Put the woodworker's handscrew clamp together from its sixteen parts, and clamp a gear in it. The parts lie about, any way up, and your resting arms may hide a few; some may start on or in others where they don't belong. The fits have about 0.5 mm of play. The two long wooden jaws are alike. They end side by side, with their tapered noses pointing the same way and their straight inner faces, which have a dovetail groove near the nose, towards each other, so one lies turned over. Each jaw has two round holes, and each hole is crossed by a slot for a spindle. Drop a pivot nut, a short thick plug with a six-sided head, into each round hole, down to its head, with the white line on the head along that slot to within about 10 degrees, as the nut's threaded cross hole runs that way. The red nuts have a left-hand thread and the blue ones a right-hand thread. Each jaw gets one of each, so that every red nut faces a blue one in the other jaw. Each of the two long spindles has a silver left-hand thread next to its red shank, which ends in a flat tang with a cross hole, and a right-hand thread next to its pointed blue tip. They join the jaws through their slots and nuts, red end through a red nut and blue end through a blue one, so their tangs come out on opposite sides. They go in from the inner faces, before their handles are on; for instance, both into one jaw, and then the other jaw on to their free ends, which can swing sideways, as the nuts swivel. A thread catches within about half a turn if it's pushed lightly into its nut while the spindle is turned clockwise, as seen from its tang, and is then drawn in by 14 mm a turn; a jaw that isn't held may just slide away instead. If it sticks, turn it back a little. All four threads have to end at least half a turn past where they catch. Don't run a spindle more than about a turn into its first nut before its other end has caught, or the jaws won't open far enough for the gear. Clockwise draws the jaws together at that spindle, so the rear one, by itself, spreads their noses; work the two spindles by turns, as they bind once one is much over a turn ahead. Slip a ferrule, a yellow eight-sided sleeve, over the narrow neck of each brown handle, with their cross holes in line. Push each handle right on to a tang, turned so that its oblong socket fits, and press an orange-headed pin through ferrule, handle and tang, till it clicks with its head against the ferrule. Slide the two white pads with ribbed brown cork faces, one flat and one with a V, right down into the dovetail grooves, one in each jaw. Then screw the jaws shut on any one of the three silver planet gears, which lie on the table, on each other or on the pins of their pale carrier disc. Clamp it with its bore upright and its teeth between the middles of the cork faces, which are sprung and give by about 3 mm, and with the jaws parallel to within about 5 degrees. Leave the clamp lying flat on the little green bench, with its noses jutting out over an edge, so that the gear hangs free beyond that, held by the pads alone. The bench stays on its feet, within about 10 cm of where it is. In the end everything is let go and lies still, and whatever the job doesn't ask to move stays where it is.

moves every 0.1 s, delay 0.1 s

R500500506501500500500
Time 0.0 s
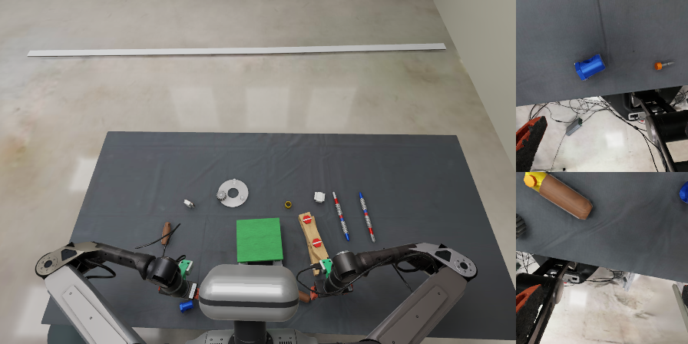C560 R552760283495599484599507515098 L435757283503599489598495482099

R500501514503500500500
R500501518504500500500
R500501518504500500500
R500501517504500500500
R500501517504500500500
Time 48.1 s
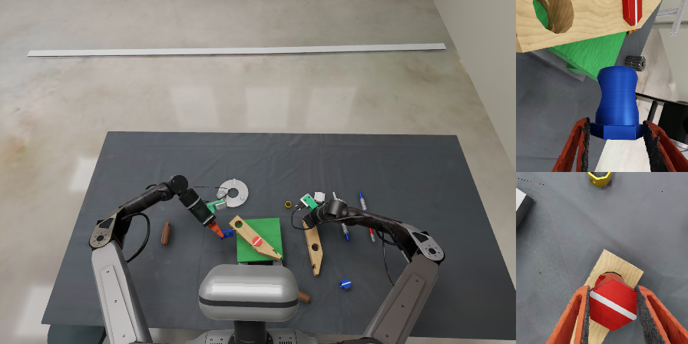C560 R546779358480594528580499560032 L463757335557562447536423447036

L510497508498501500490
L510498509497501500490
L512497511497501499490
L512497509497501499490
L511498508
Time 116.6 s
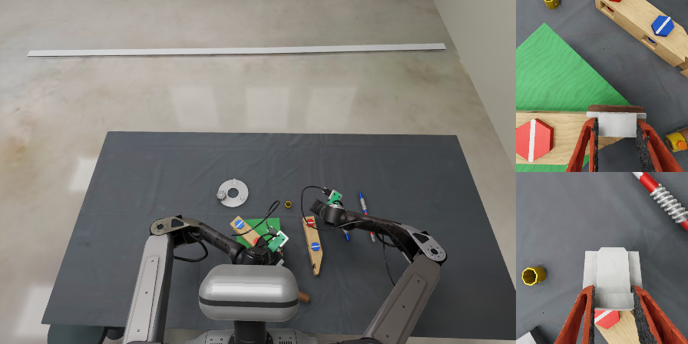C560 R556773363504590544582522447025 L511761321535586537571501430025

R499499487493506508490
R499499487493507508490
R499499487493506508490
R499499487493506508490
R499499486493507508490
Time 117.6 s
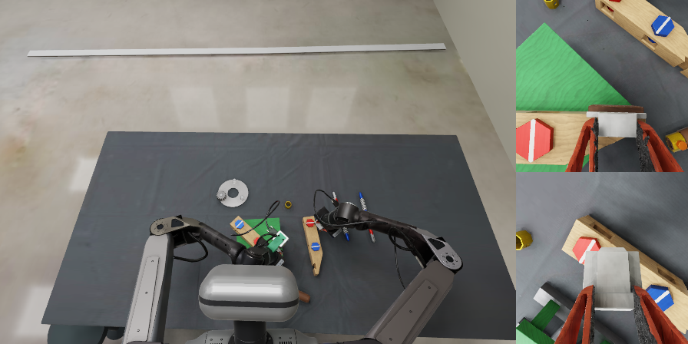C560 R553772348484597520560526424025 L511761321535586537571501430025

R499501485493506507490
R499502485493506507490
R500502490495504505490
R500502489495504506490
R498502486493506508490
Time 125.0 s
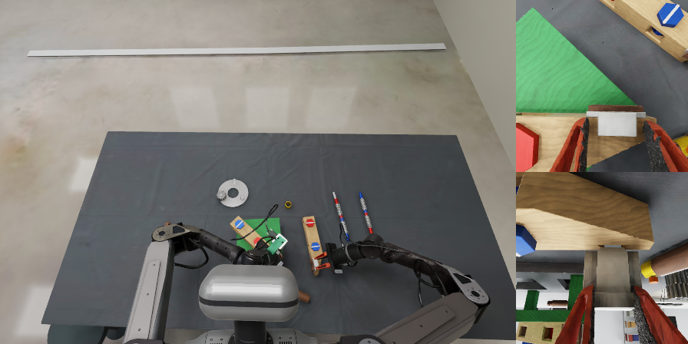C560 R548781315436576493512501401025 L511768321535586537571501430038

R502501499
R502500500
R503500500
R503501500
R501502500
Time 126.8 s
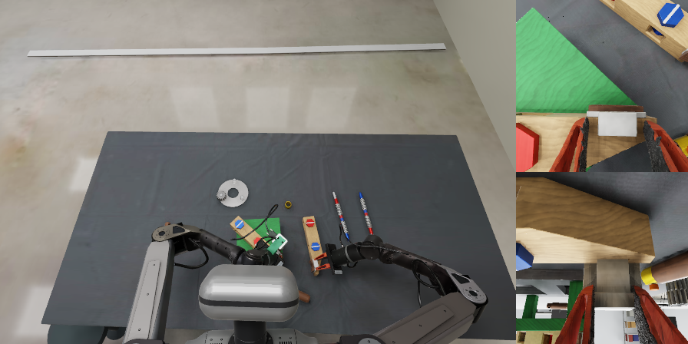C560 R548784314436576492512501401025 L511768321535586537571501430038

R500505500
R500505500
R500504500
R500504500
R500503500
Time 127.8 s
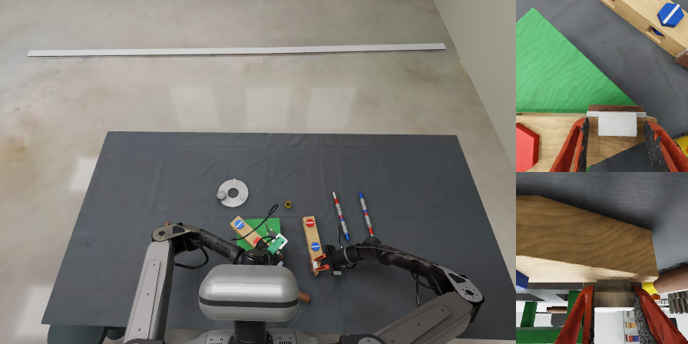C560 R548788314436576492512500401025 L511768321535586537571501430038

R500502500
R500502500
R500503500
R500503500
R500503500
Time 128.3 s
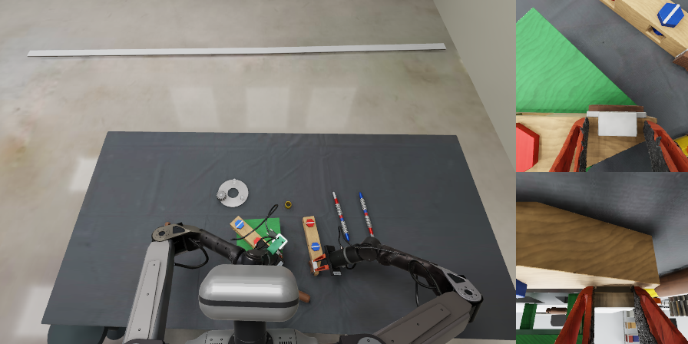C560 R548789314436576492512501401025 L511768321535586537571501430038

R500502500
hold
hold
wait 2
R500500500500500500514 L497495498
R500500500500500500514 L495490495
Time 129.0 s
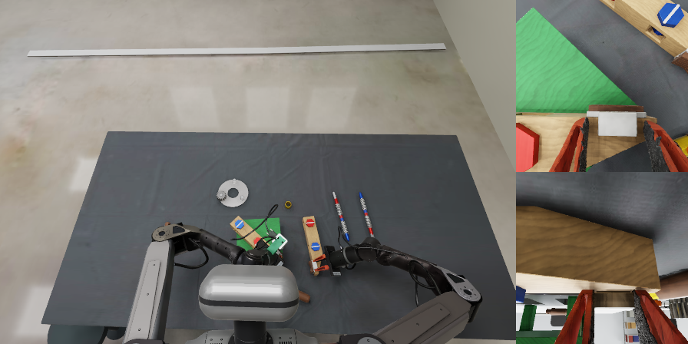C560 R548790314436576492512501401026 L511768321535586537571501430038

R500500500500500500511 L494487495
L495486494
L496491496
L495492499498497500533
L492491500496493500533
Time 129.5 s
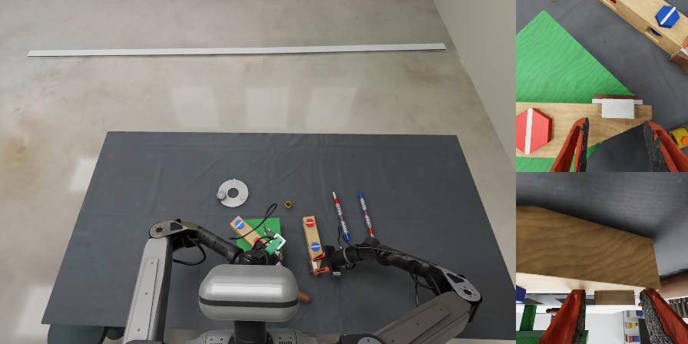C560 R548790314436576493512501401038 L509763320534586537572501431045

R504495501 L493491503497493499519
R508491501 L495496502496493499500
R510488501 L495498502495493500500
R514487501 L497497504495493500500
R510489500 L498498504497495499500
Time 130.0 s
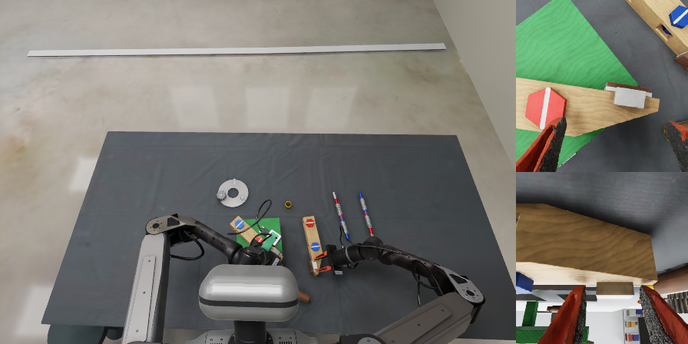C560 R550787315436576493512501401038 L506761320529589534581496441070

R511492503501499498500 L498499504497494499500
R513493505503496497500 L496499504495492499500
R515493508504496497500 L495498506495491500500
R515494508503497497500 L495498506496492500500
R515496509504496496500 L496499505495492499500
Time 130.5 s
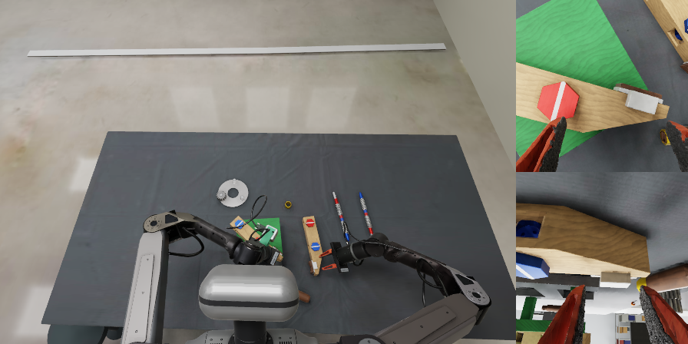C560 R555784316438578492518505402038 L504761322525592531588492452070

R514497511505494495500 L496499506494491499500
R514498512506493495500 L494498508495490500500
R510498510505494496500 L496498506496492499500
R509498509505494496500 L496499505496492499500
R510498510506493495500 L495499505495491499500
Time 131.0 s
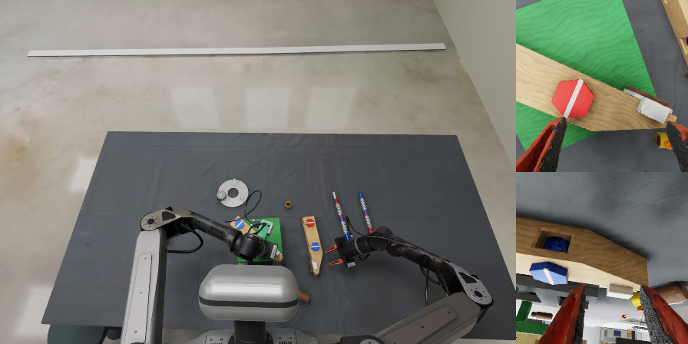C560 R561784321445583493529511405038 L502760324521594526594488467070

R511498511506493495500 L495498506495491499500
R509498509505494496500 L496498506495492500500
R509498510505494496500 L496499506495492500500
R510499510505493495500 L496498506495491499500
R511499511506493495500 L495498506495490499500
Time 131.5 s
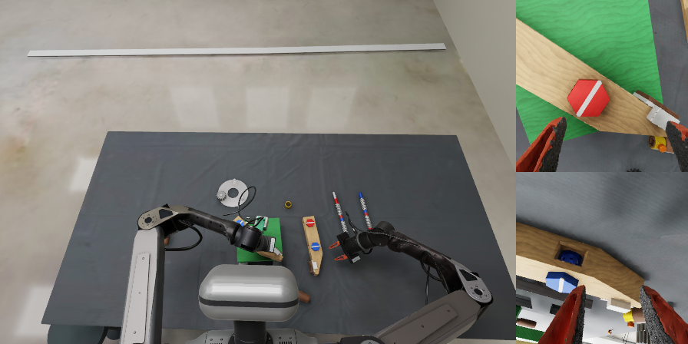C560 R566784325453588495541517410038 L499760326518596520597486482070

R509498510505494496500 L495498506496492499500
R510498509505494496500 L496499506496492499500
R511499510506493495500 L495499506495490499500
R511499511506493495500 L495498507494490499500
R509498509504494496500 L496498506496492499500
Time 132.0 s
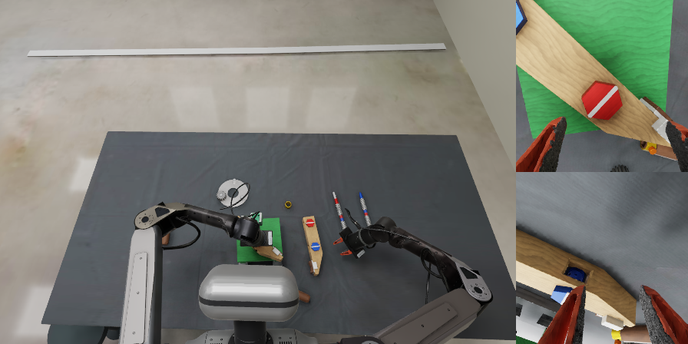C560 R572784330460592499553522418038 L497760328515598514599485499070

R509498509504494496500 L496498506496492500500
R511498510506493495500 L495499505495491500500
R512498511506493495500 L495498507495490499500
R510499509505494496500 L496498506495492499500
R510499509505494496500 L496498506496492499500
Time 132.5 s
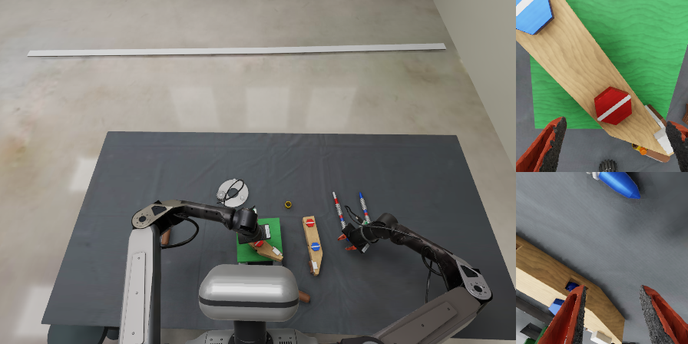C560 R577784334467594503564525428038 L495760331513599508598486514070

R510499509505493495500 L496498506495490499500
R512498510505493495500 L495498506494490499500
R509498509505494496500 L496498507496492499500
R510498509505495496500 L496498506496492499500
R512499509505494496500 L496498506495491499500
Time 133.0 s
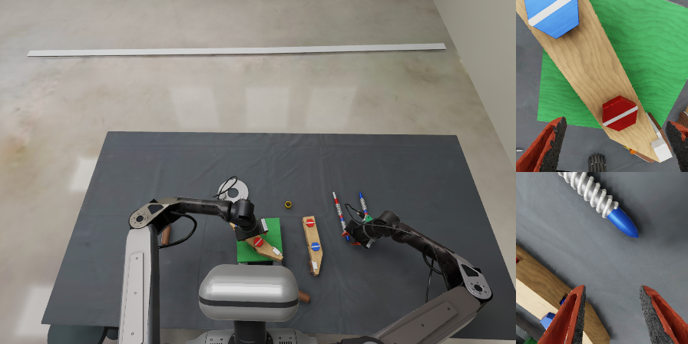C560 R582784339474596509574526438038 L493760333513599501595488529070

R514499509505494495500 L495498507495490499500
R513498509505495495500 L496498507496491499500
R512498509505494496500 L496498506496491499500
R513498510505493495500 L496498506495490499500
R513498511506494495500 L495498507495490500500
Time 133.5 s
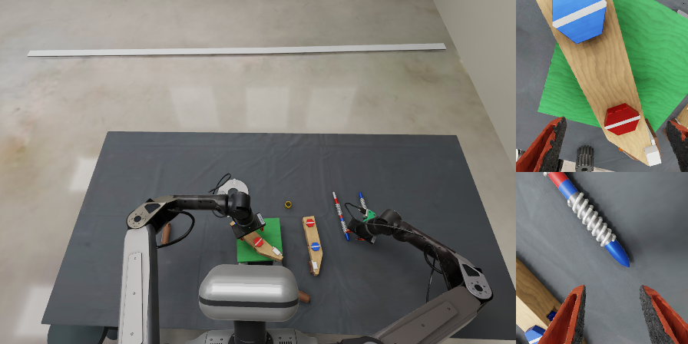C560 R587784343480597515583525451038 L490759335513599494589491544070

R511498509505495496500 L496498507496491500500
R511499508505495496500 L496498506496491499500
R513499509506494496500 L495498506495490499500
R514500509506493495500 L494498507494490499500
R513500506505495496500 L496498507496492499500
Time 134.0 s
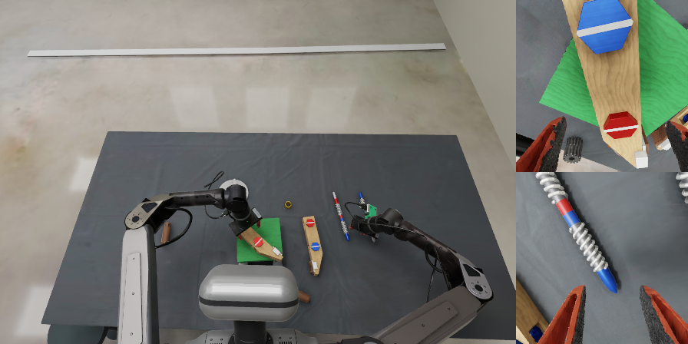C560 R592784348485596522591522464038 L488759337514598488581496558070

R513500506505496496500 L496498506496492499500
R515499508505495496500 L496499505495490499500
R515500508505494495500 L495500507495489499500
R513500507505495496500 L496500505496492499500
R513500506505495496500 L498500503498496500500
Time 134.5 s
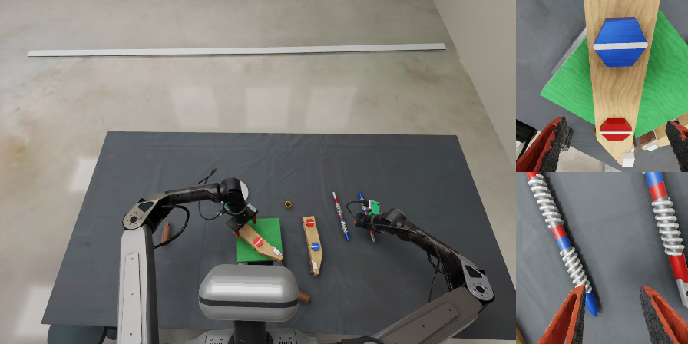C560 R597783353490595530596518477038 L486759340517597482572501570070

R515500507505495496500
R515500507505495496500
R514500506504495496500
R513501505504496496500
R512501505504496496500
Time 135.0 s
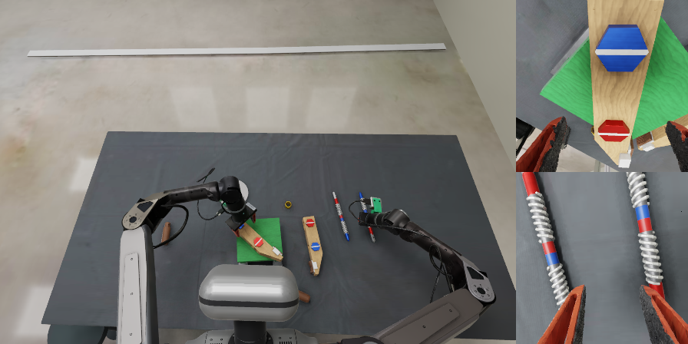C560 R602783357492592538599513490038 L485759340517597481570501571070

R511500503503496497500
R511500503503497498500
R511500503503498497500
R510500502502498497500
R507500502502498498500
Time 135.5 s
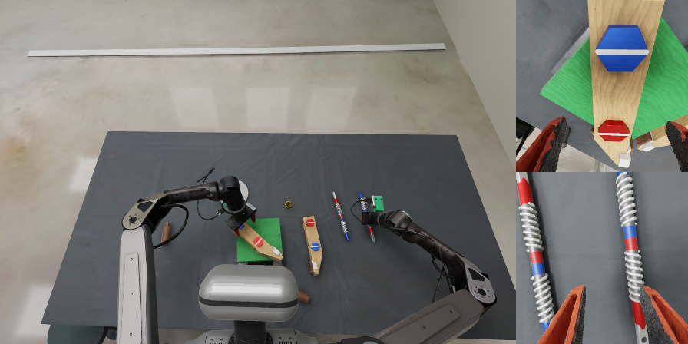C560 R605783360494590543600508498038 L485759340517597481570502572070

R507500502502499499500
R508501501502499499500
R509500501501499498500
R508500500501499498500
R507500501501499498500
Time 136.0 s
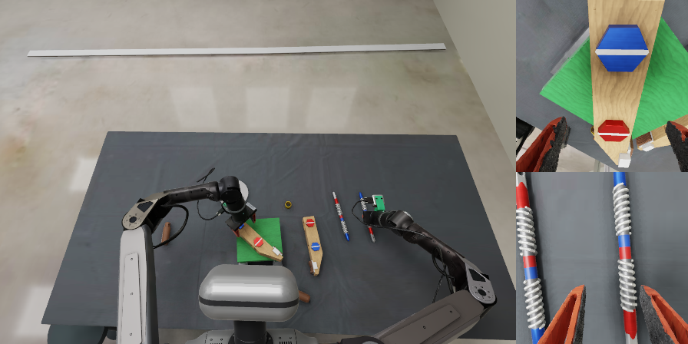C560 R607783362494589545600505502038 L485759340517597481570502572070

R506500501501499499500
R506500500501499499500
R506500500
R506500500501500499500
R506500500501500499500
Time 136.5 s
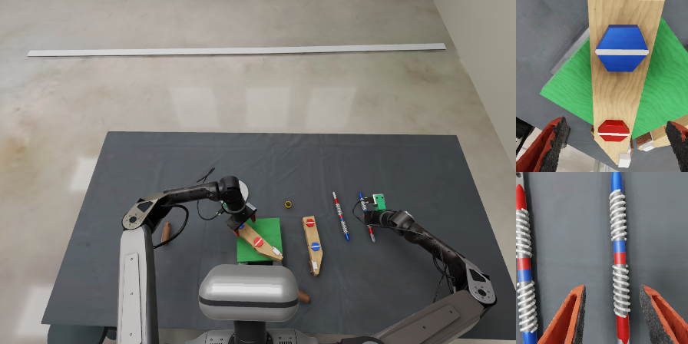C560 R608783363495588547600503505038 L485759340517597481570502572070

R505501499501499499500
R506500500
R507500500501500499500
R506500500
R506500499501499499500
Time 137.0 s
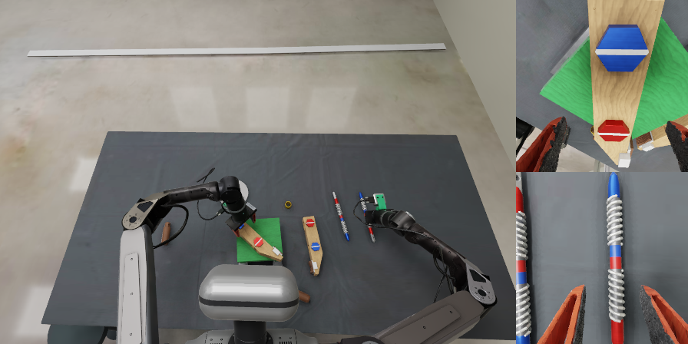C560 R609783364495587549600502507038 L485759340517597481570502572070

R506500500
R507500500501500499500
R505500499
R504500498
R504500498
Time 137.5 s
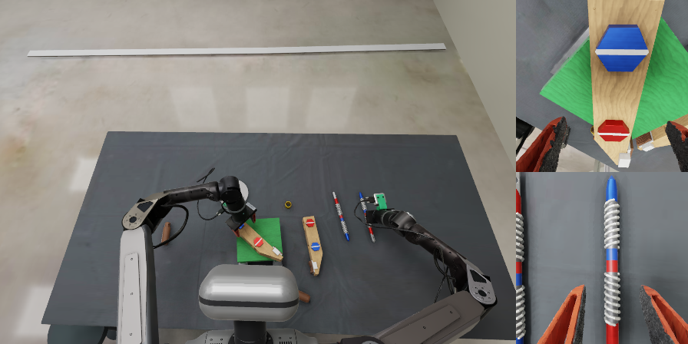C560 R610783364495586550600501509038 L485759340517597481570502572070

R503500498
R503500498
R503500498
R502500499
hold
hold
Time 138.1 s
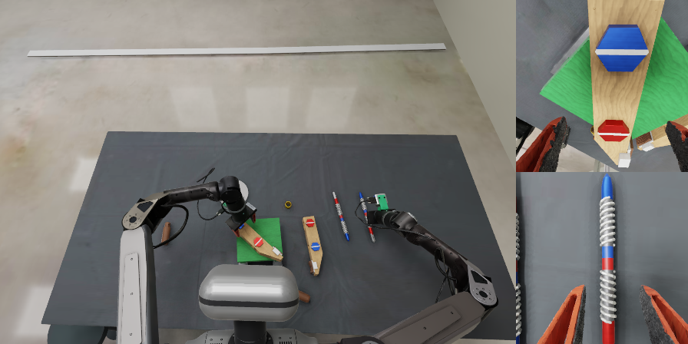C560 R611783364496586550600500508038 L485759340517597481570502572070

hold
R498505503500500500491 L504504499500500499491
R497509506500500500491 L508508497500500499491
R495512507500500500495 L509512496500500500495
R492508506 L507509497
R492509506 L506509497
R495512508 L504512497
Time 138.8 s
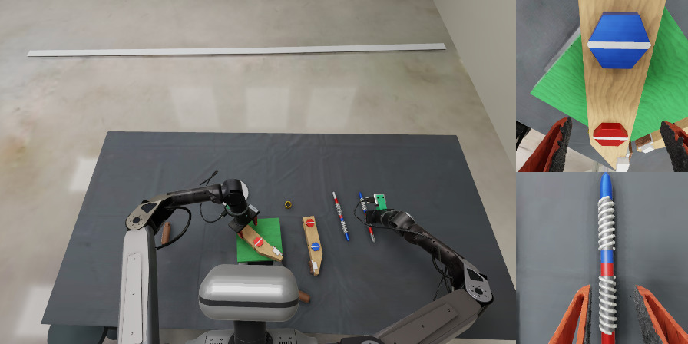C560 R611786365496586550600500507030 L488762339518597481569501572062

R495515508 L505516495
R494510505 L504511496
R494510506 L504510497
R495511508 L504512498
R495514508 L504515496
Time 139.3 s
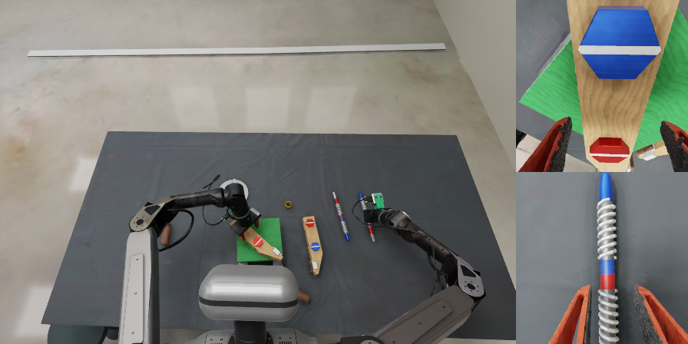C560 R611791368496586550600500507030 L489767338518597482569501572062

R493511506 L503511497
R494510505 L503509498
R494509506 L503510498
R495510506 L503511497
R493510506 L503511497
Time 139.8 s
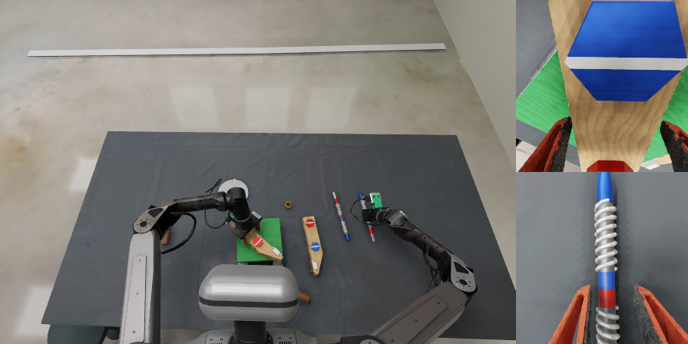C560 R611795371497586550600500507030 L490772337518597481569501572062

R494507504 L503507498
R494506504 L503506498
R495506504 L502506498
R495506503 L502506498
R494504502 L502504498
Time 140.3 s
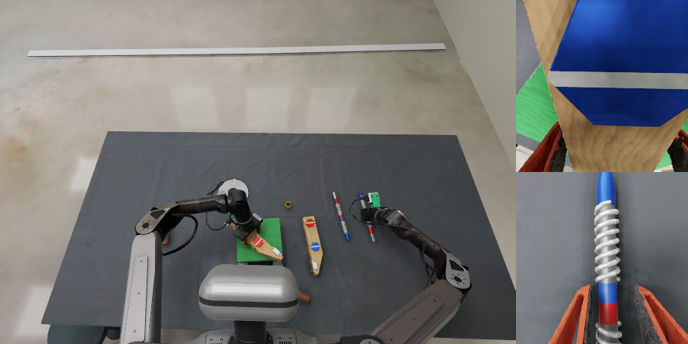C560 R611798373497586551600500507030 L491776337518597481569501572062

R495502502 L502502499
R496501502500499500471 L501501500500500499460
R496501501500499500471 L501501500500500499460
R497501501500499500485 L501501500501500500460
R498500501500500500489 L501501501501500500460
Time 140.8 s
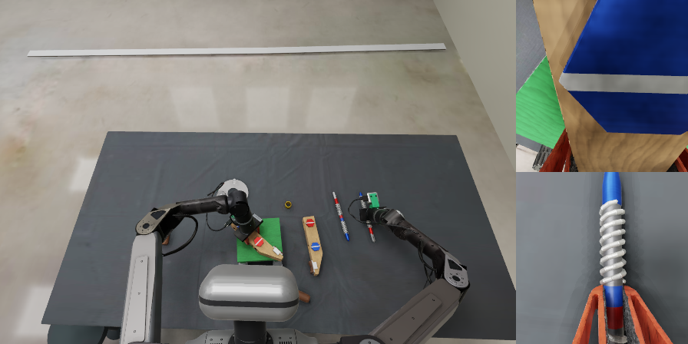C560 R610799373496586550600500508012 L491776336518596481569501572046

R498500500500500500489 L501501501501500500460
R498501500500500500489 L501501501501500500460
hold
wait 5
R498494499 L499496500
R498489498 L498492499
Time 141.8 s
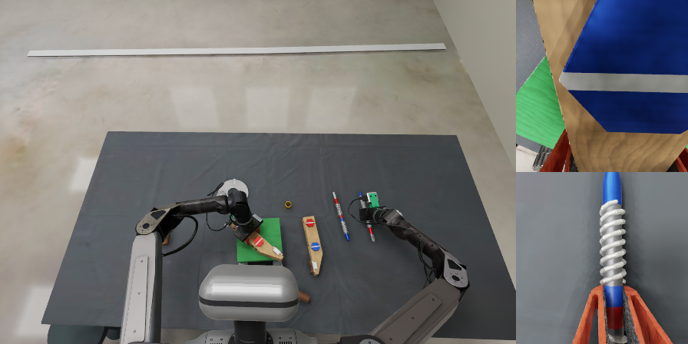C560 R609799373496586551600500508012 L491776336518597481569501572046

R499483499 L496488499
R504480500 L496485498
R508482502 L497486500
R510488502 L498488501
R509493502 L499491500
